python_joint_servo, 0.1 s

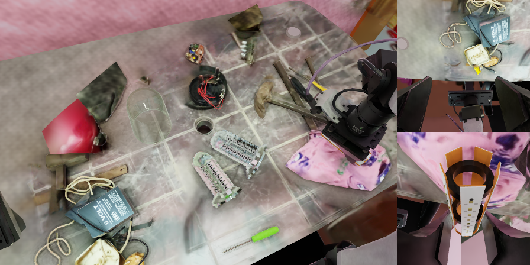R joints -33 97 72 -64 1 -60, 221 -414 95, 1 -3 -100, 45 -89 3, 40. L joints 12 86 109 -88 6 9, 272 272 306, 45 -2 -89, 1 -100 2, 87. Camera 124 14 725, 39 -16 -91, -37 -93 0
right.servo_j([-0.574, 1.687, 1.258, -1.120, 0.021, -1.043])
right.gripper.move(0.040)
left.servo_j([0.201, 1.494, 1.905, -1.531, 0.110, 0.165])
left.gripper.move(0.087)

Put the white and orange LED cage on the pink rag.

right.servo_j([-0.615, 1.763, 1.273, -1.075, 0.050, -1.053])
right.gripper.move(0.028)
